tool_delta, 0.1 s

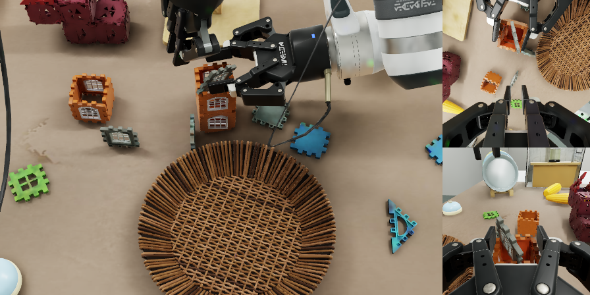R -12 748 562, -98 18 -9, -9 0 100, 54. L -55 654 524, -20 98 0, 37 8 -92, 18. Camera 867, 0 86 51, 100 0 0

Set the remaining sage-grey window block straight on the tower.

R500500500500500500501 L578491500497492477501
